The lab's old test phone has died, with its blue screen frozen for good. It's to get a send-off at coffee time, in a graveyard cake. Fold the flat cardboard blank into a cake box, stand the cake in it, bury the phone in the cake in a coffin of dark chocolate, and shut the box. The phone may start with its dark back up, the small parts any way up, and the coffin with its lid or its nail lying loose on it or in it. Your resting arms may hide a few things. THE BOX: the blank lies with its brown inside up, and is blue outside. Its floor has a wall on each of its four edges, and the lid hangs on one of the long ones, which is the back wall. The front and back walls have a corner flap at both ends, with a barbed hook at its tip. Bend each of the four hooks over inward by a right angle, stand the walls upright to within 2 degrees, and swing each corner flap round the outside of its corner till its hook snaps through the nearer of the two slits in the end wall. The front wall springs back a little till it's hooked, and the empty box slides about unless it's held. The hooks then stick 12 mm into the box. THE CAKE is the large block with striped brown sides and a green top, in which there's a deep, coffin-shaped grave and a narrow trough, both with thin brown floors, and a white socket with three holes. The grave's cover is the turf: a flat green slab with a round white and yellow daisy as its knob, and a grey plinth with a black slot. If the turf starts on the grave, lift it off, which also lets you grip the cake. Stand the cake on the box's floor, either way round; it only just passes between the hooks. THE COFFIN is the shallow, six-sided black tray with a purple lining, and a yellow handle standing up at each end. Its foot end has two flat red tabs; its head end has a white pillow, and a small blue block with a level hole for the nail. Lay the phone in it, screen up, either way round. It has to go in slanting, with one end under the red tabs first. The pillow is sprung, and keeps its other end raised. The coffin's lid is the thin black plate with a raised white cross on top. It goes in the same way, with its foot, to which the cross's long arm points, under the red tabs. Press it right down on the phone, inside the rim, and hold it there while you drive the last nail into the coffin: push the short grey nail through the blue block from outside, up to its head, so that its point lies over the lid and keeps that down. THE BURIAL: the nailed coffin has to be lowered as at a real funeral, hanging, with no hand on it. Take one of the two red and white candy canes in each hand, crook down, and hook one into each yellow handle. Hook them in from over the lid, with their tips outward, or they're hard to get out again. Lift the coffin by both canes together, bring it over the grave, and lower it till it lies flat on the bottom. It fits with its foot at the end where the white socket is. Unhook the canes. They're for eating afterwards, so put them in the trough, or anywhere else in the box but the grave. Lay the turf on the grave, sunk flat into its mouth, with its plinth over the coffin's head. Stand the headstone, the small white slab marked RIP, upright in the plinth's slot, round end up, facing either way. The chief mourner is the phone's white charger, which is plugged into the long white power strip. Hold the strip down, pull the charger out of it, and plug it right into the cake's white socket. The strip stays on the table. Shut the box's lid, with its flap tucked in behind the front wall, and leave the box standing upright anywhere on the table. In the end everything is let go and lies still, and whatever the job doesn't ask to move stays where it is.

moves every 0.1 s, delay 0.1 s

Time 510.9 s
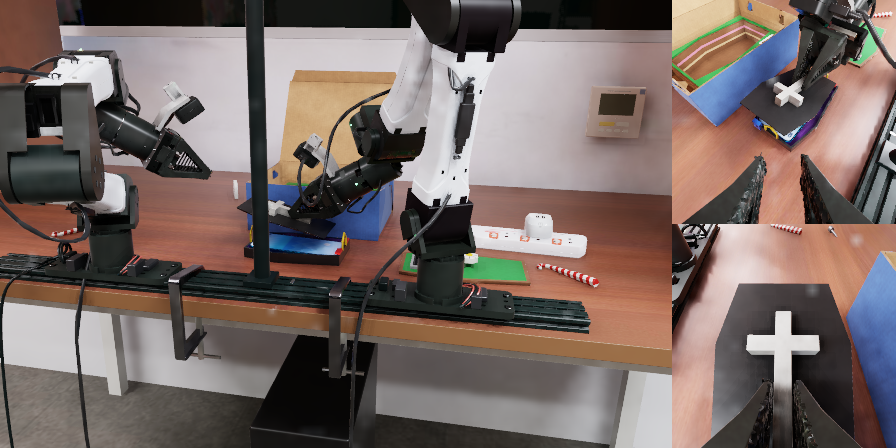C518 R481575490417551522525498597011 L448556481577554533539501408022

R499509500
R499512500
R499511500
R500512499
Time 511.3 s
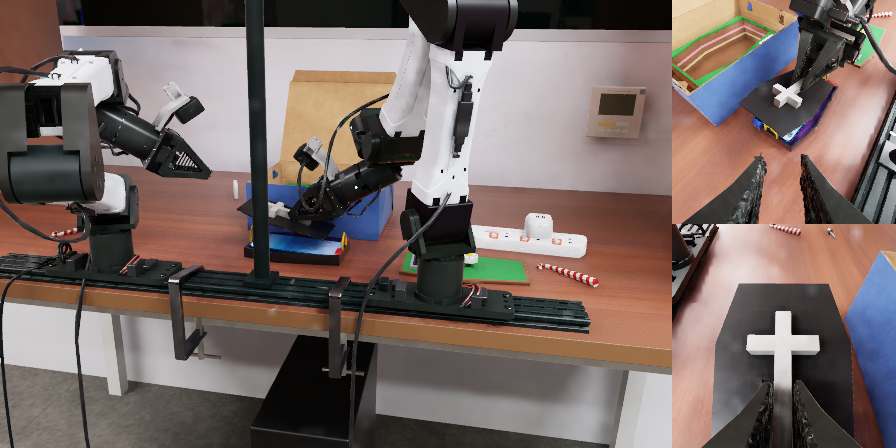C518 R481577490417550522525498597011 L448556481577554533539501408022

R499512500
R499511499
R500509499
R499506499
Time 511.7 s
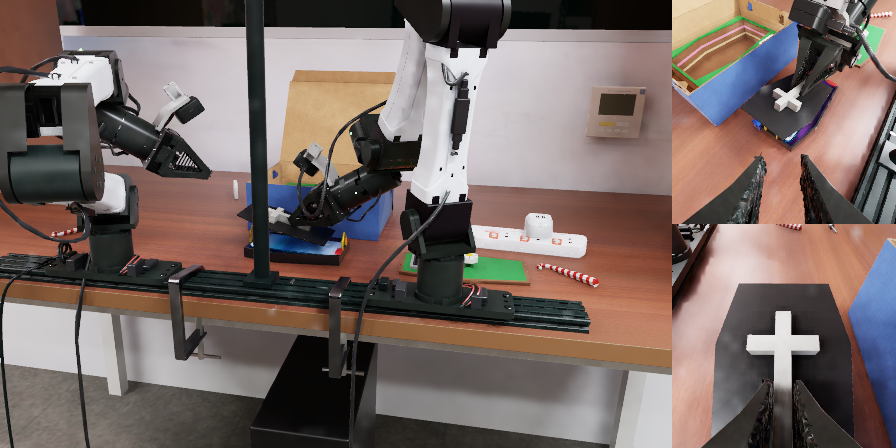C518 R481579490417551522525498597011 L448556481577554533539501408022

R499505500
R499505500
R499505500
R499504500
R499504500
R499504500
R499504500
R499504500
R499504500
R499504500
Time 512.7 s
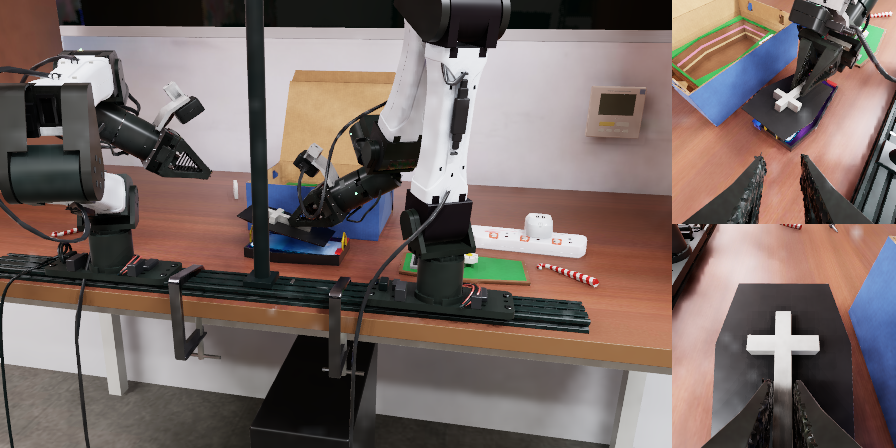C518 R481579490417551522525499597011 L448556481577554533539501408022

R499503500
hold
hold
hold
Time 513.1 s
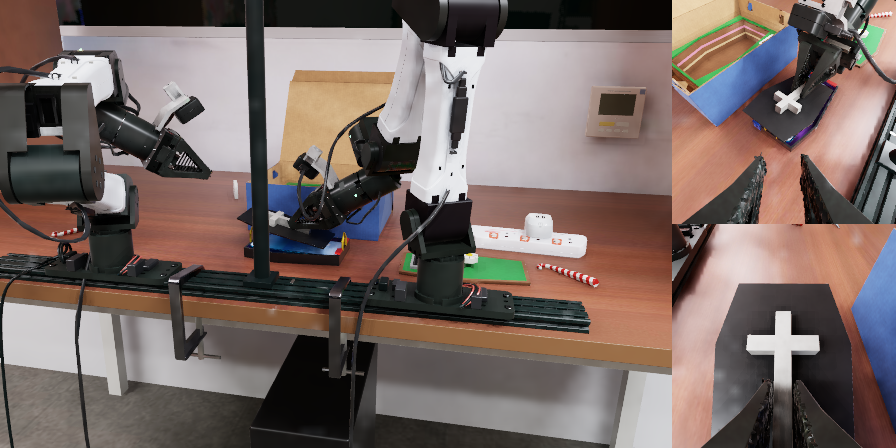C518 R481580490417551521525500597011 L448556481577554533539501408022

hold
R500503501
R500506501
R500506500
R501508498
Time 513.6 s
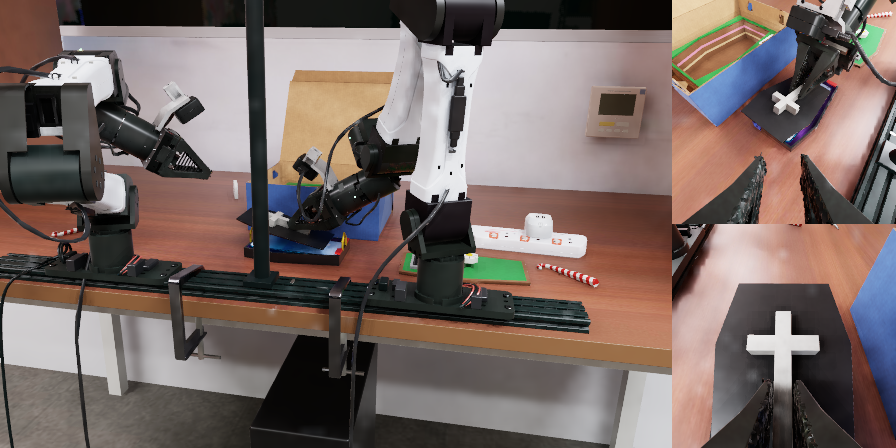C518 R481581490417551522525499597011 L448556481577554533539501408022

R501509498
R502509497
R502506497
R501503498
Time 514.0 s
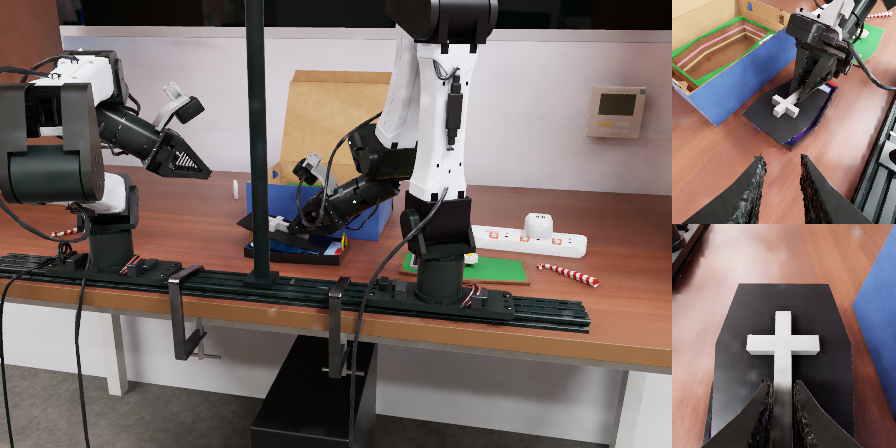C518 R481583490417551522525499597011 L448556481577554533539501408022

R501502498
R501502498
R502502498
R501502498
R501502498
R501502498
R501502498
R501502498
R501502499
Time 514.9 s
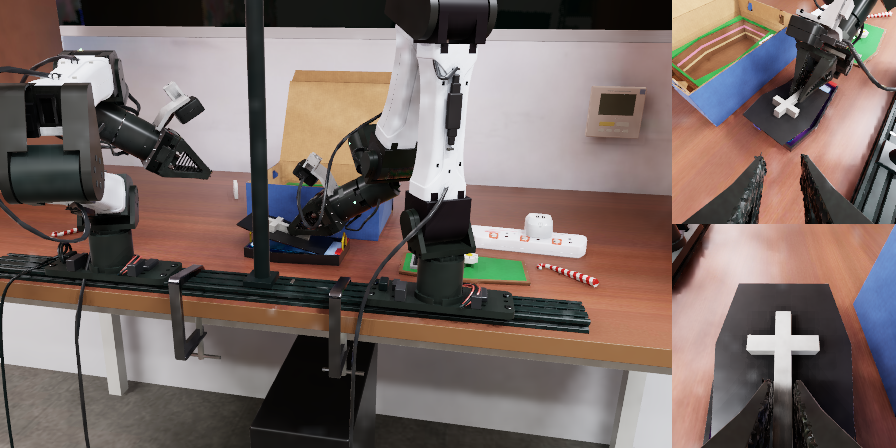C518 R481583490417551521525499597011 L448556481577554533539501408022

R501501499
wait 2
R504501499
R508501498
R510501497
R512502496
R510502497
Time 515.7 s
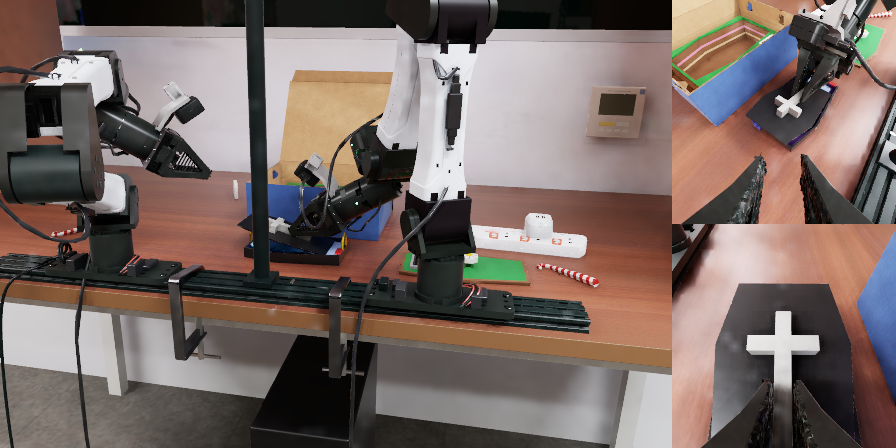C518 R481583489416550520523500597011 L448556481577554533539501408022

R511502498
R512502498
R511502498
R511502498500501498491
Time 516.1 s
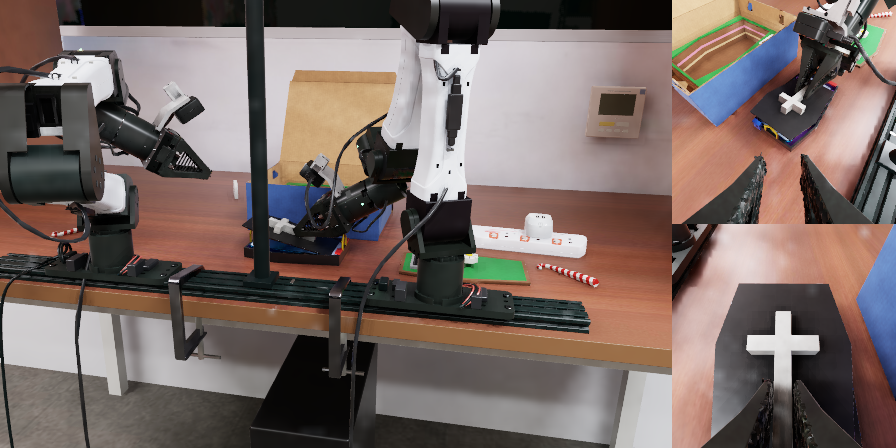C518 R484583489416550520523500597011 L448556481577554533539501408022

R512502498
R511501499
R508501499
R505501499
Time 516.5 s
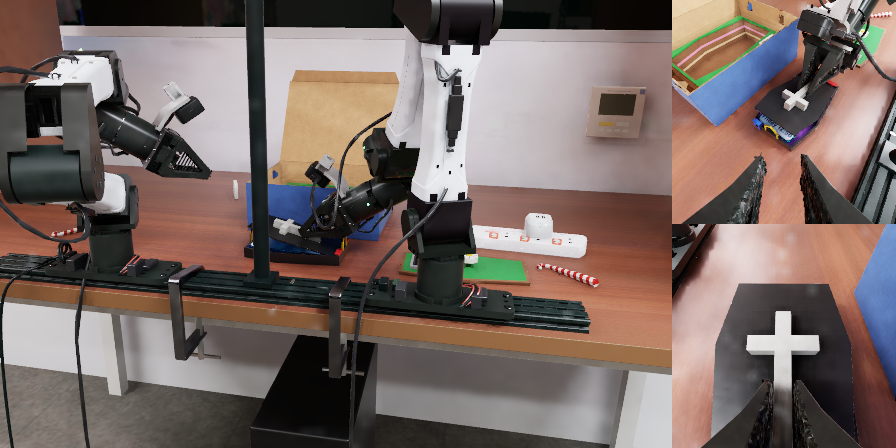C518 R486584488416551520523500597011 L448556481577554533539501408022

R504501499
R504501499
R504501499
R504501499
R504501499
R504501500
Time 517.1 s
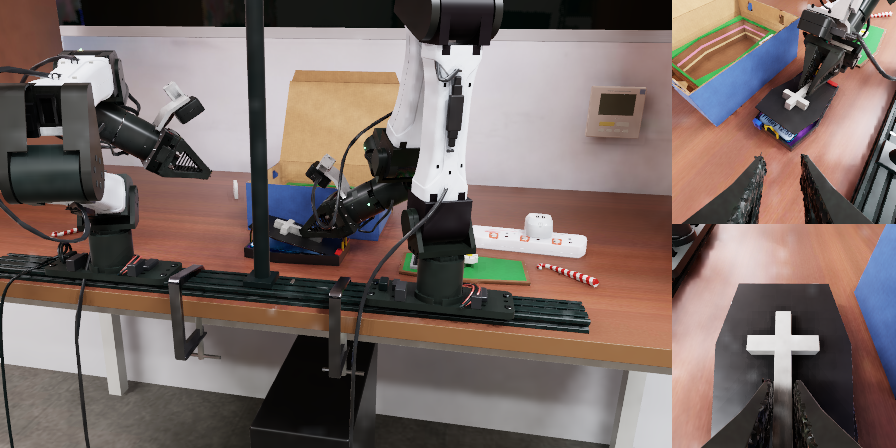C518 R486584488416551520523501597011 L448556481577554533539501408022

R503501500
hold
hold
R500504501499500493490
R499507501498500488490
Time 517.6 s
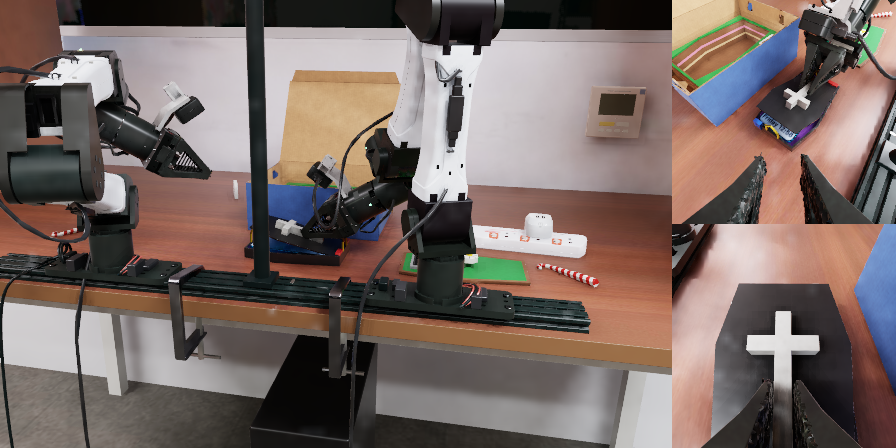C518 R487584488416551519523501597011 L448556481577554533539501408022

R499506505500501488490
R500507507501501487490
R502508507500501486490
R503507508501501487490
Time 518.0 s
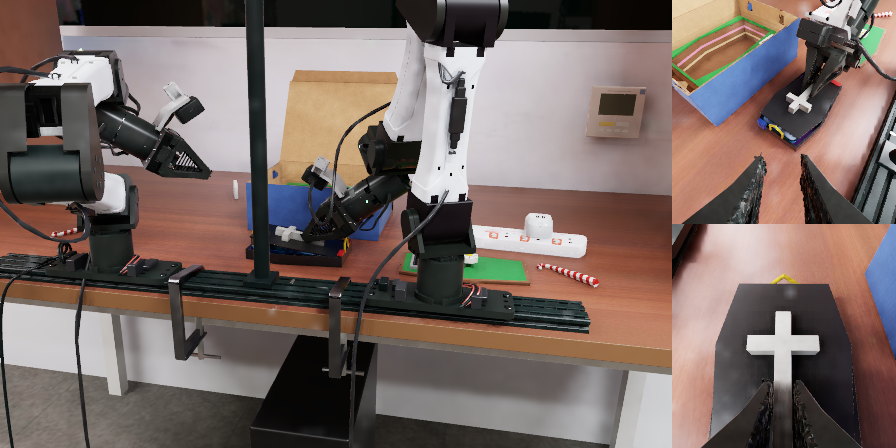C518 R487586486423562516522503597011 L448556481577554533539501408022

R503505508502502490490
R503503509503502493491
R502502509503502495491
R502502509502502496491
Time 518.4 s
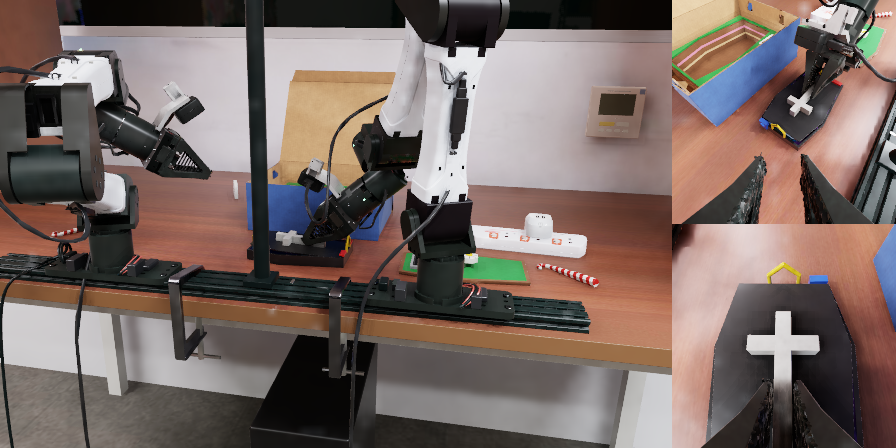C518 R487587486426566515522502598011 L448556481577554533539501408022

R502502509502502496491
R501502508502502496491
R501502508502502496491
R502502508502502496491
R502502508502502496491
R502502508502502496491
R501502507502502496491
R501502507502502496491
R502502508502502496491
R501505508501502492491
R500508508500502489491
R499510510500502487491
R499511510500502486491
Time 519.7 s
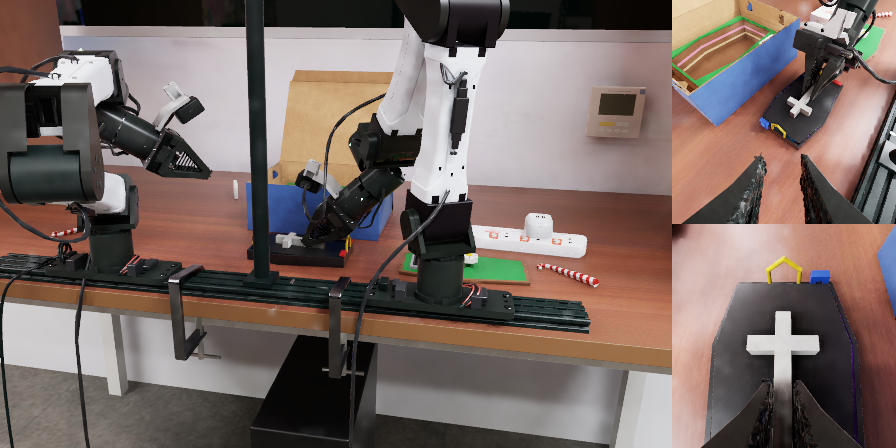C518 R487587486429569515522501598011 L448556481577554533539501408022

R499509510500502489491
R501508509500503492491
R501507508500503494491
R502507507500503494491
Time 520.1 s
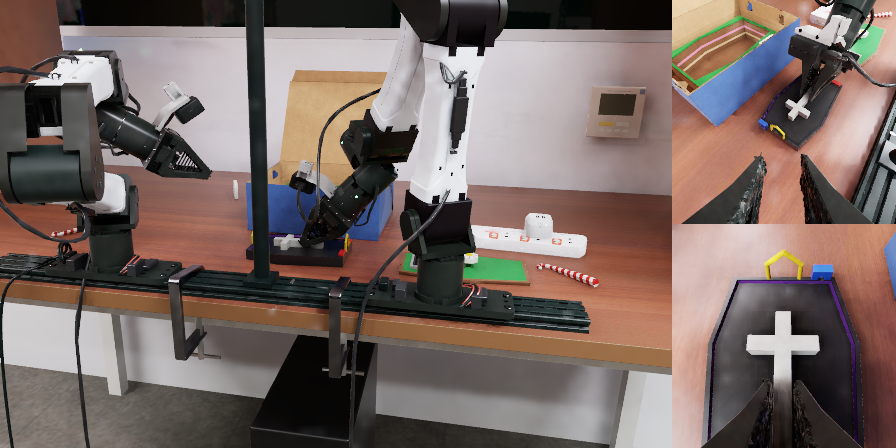C518 R486588487433573514521500598011 L448556481577554533539501408022

R502507507500503494491
R502507507500503494491
R502507507500503494491
R502507507500503494490
R503507506500504494490
R504507505500504495490
R506507504500504495490
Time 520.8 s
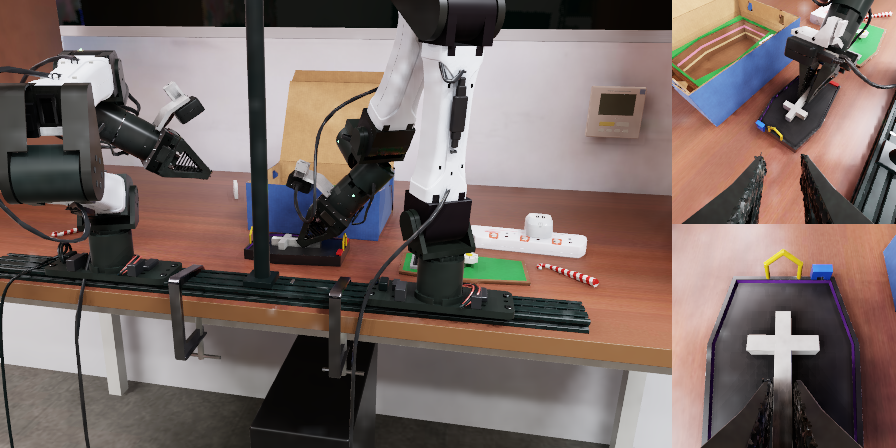C518 R485588487433573514520500598011 L448556481577554533539501408022

R506507503499503495490
R506507503499503495490
R506507504500503495490
R506507503500503496490
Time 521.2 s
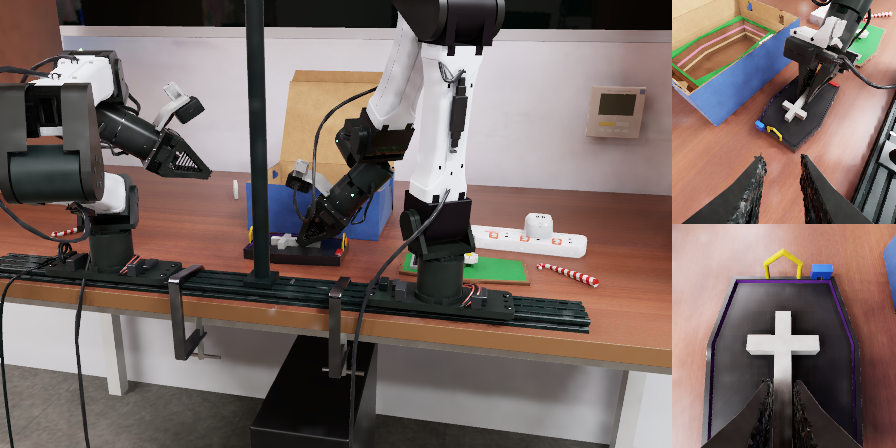C518 R485588488434573514520500598011 L448556481577554533539501408022

R507507503500503496490
R507507503500503495490 L489504509499501502506
R507507502500503495490 L479508519499501504506
R506507503500503496490 L471509528502504506500
R507507503500503496490 L478503522510508507500
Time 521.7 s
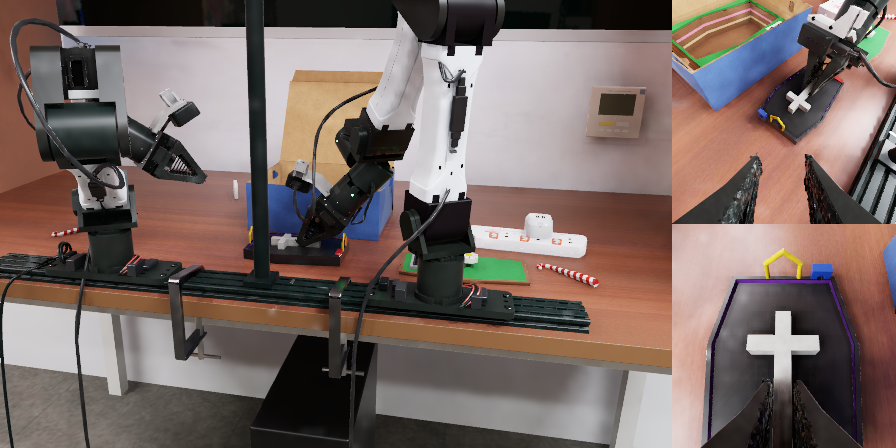C518 R485588488434573514520500598011 L443559486576557531543491410027

R507507503500503495490 L476504522511509509500
R507507503500503495490 L472506525509508510500
R506507503500503496490 L466509529505506510500
R506507503500503496490 L473507521504505509500
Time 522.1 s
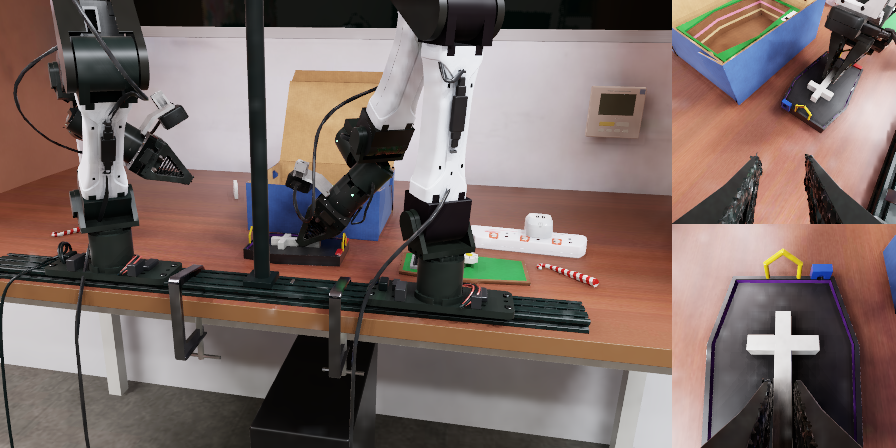C518 R485588488434573514520500598011 L437561492575559529539496408027

R507507503500503496490 L473508521503504509500
R507507502500503495490 L470509524503504510500
R507507502500503495490 L465510529502503510500
R507507503500503496490 L473508521501503508500
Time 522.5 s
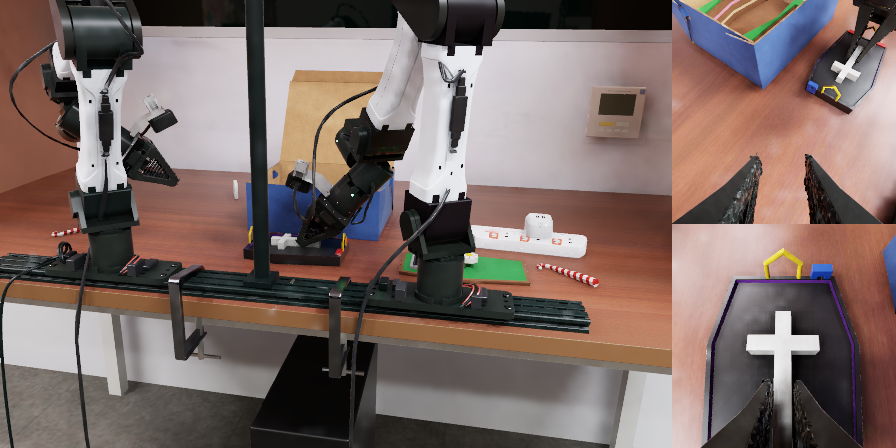C518 R485588488434573514520500598011 L427565502572564526536498407027

R506507503500503496490 L472508520500503508500
R506507503500503496490 L468509524500502509500
R507507502500503495490 L463511529500502509500
R507507502500503495490 L472509520500502507500
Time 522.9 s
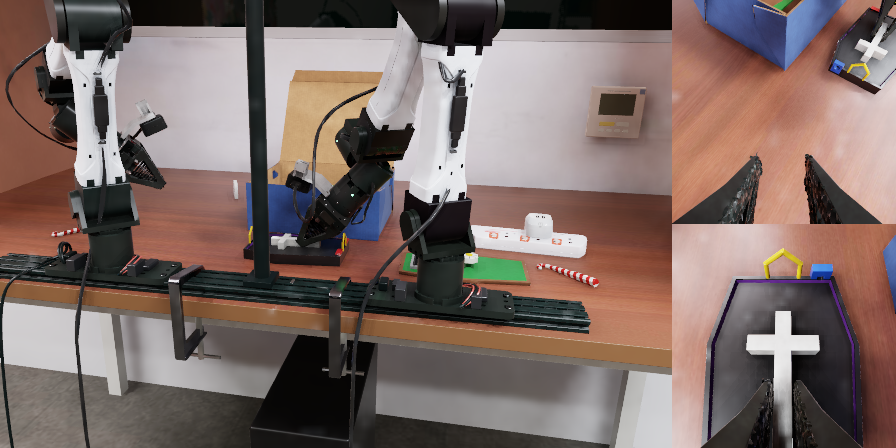C518 R485588488434573514520500598011 L420567508569568524534498406027

R507507503500503496490 L471509520500502508500
R507507503500503496490 L468510524500503508500
R506507503500503496490 L462512529500502509500
R506507502500503496490 L471510521499502507500
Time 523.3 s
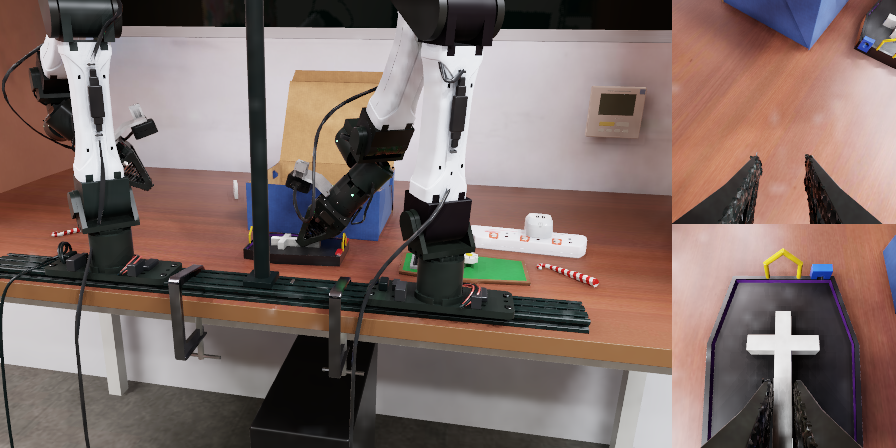C518 R485588488434573514520500598011 L411571517565573522533499406027

R507507502500503495490 L471510520499502507500
R507508502499503495490 L467510523499502508500
R507507503500503496490 L462513528499502509500
R506507503500503496490 L470511520499502507500
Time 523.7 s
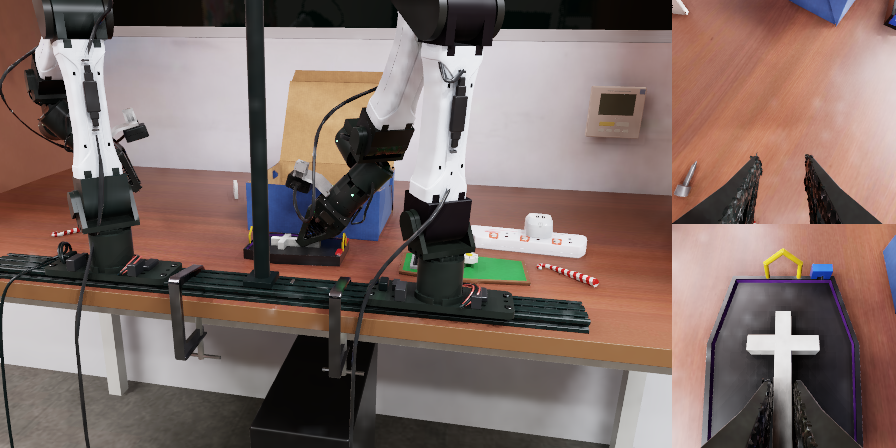C518 R485588488434574514520500598011 L402574525561577520532499405027

R506507503500503496490 L470511520499502507500
R507507502500503495490 L467511522499502508500
R507507502500503495490 L463513526499502508500
R507507503500503496490 L470511519498502507500
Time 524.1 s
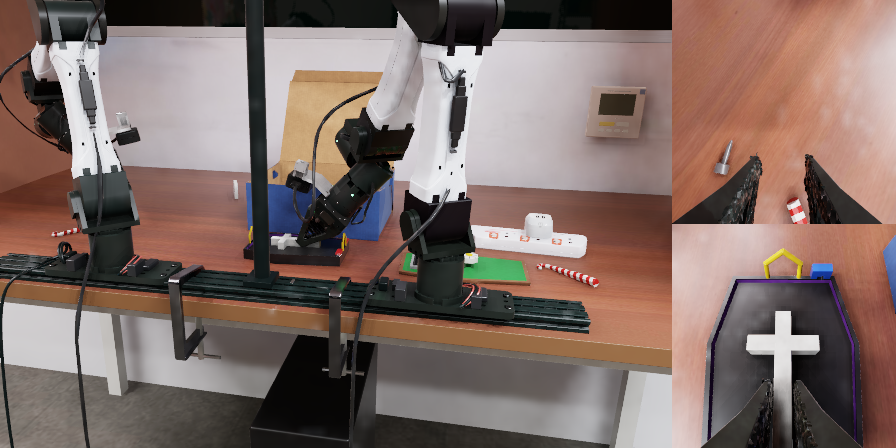C518 R485588488434574514520500598011 L395576532557580519531501405027

R507507503500503496490 L473510516498502506500
R506507503500503496490 L475509513498502506500
R506507502500503496490 L477509512498502505500
R507507502500503495490 L481509508498502504500
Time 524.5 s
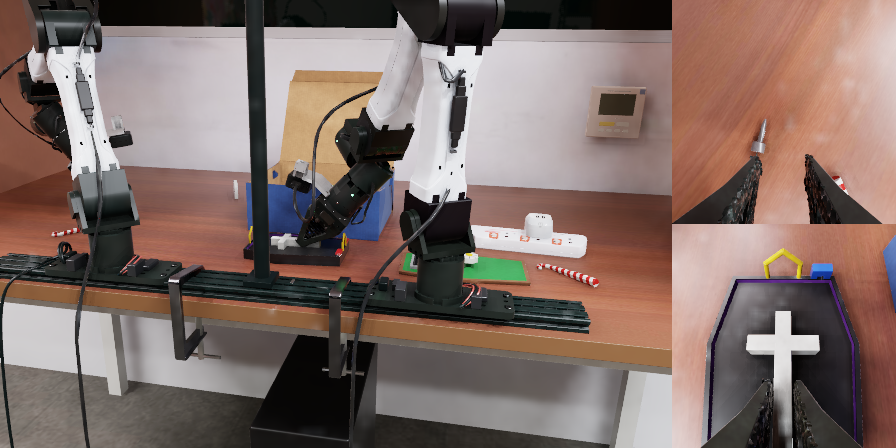C518 R485588488434574514520500598011 L388579539552583518530502405027

R507507502499503495490 L483508506498501503500
R507507503500503496490 L485506504498501503500
R506507503500503496490 L486506504498501502500
R506507503500503496490 L487506503498501502500
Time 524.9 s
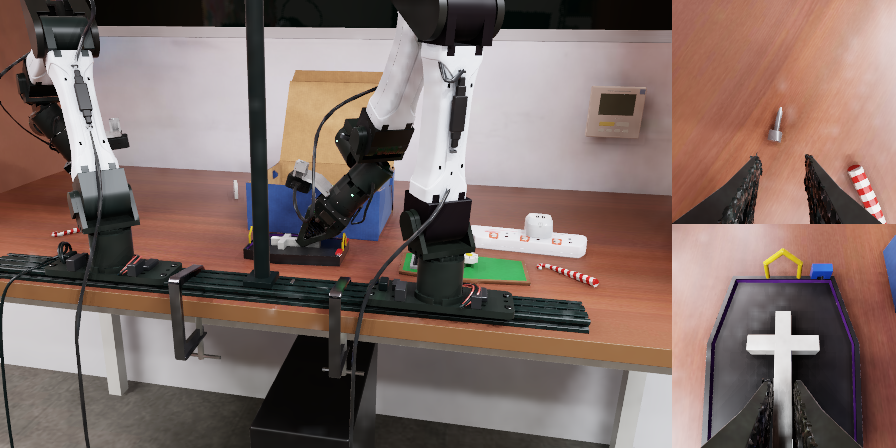C518 R485588488434574514520500598011 L384580542550585517529502404027

R507507502500503496490 L487506503498501502500
R507507502500503495490 L487506503498501502500
R507507502499503495490 L488506502
R507507503500503496490 L491505500
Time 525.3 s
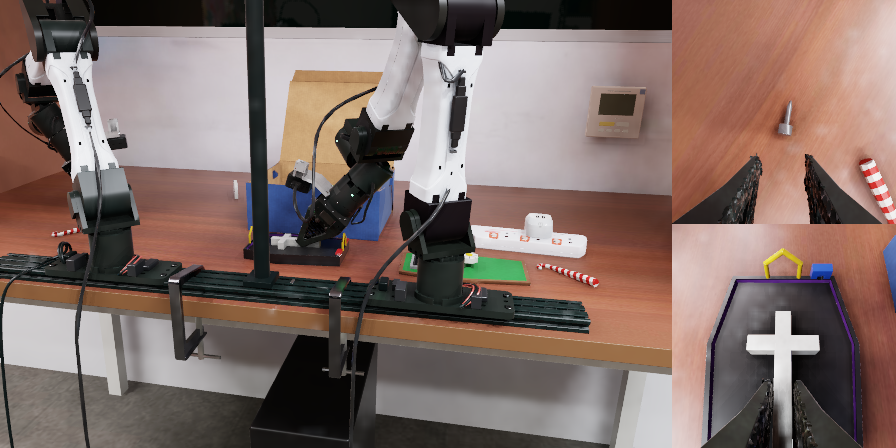C518 R485588488434574514520500598011 L382581544549586517529502404027

R506507503500503496490 L493505498
R507507503500503496490 L493504497
R507507502500503496490 L493504497
R507507502500503496490 L493504498
R507507502500503496490 L494504498
R507508502499503495490 L494504498
R507507502500503496490 L494504498
R507507503500503496490 L494504498
R507507502500503496490 L494504498
R507507502500503496490 L494504498
R507507502500503496490 L494504498
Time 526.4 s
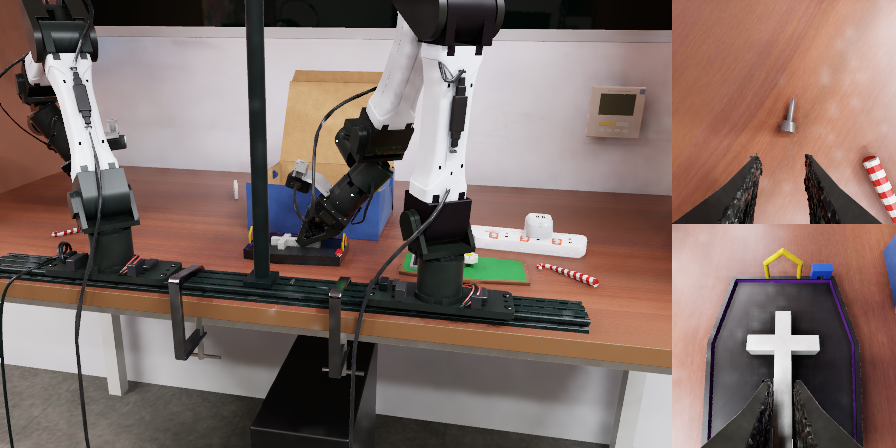C518 R485588488434574514520500598011 L381581544549586516528502404027

R507508502499503496490 L495504498
R507508502499503496490 L497502498
R507507502500503496490 L498501499
R507507502500503496490
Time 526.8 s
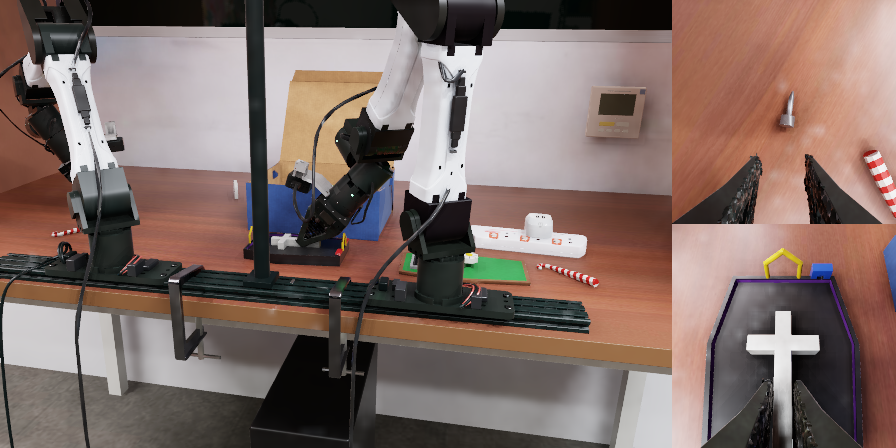C518 R485588488434574514520500598011 L380582544548586515528501404027

R507508502500503496490
R507507502500503496490 L503505501500503500500
R507508502499503495490 L506509502500505500500
R507508502499503496490 L509512502500507500500
R507507503500503496490 L507509502500506501500
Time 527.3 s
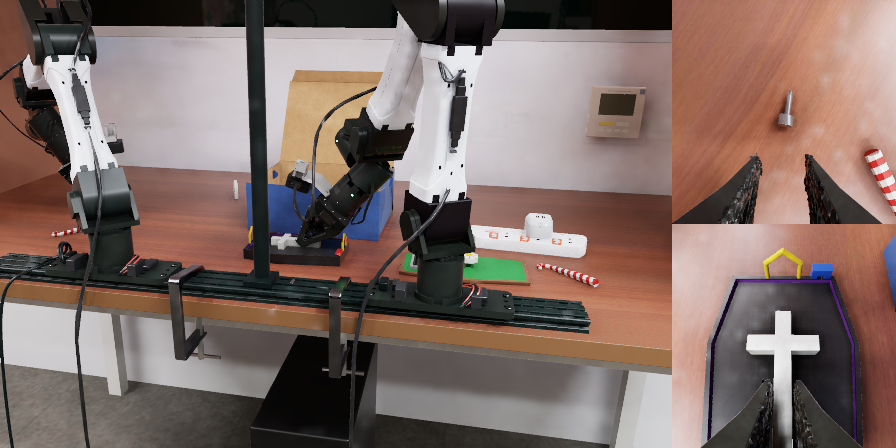C518 R485588488434574514520500598011 L380584543549586513526500403027

R507507503500503496490 L508508503500506501500
R507507502500503496490 L509508504501506501500
R507507502500503496490 L509509504501506501500
R507507502500503496490 L509509504501506500500
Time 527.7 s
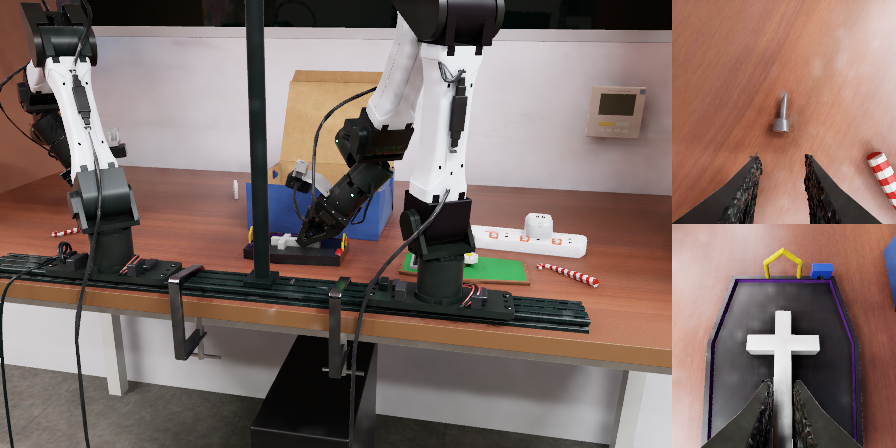C518 R485588488434574514520500598011 L382585543549586511522500402027

R507507502500503496490 L510510503500506500500
R507507502500503496490 L509509503500505500500
R507507501500503496490 L507506503501504501500
R507507501500503496490 L505504503501503501500
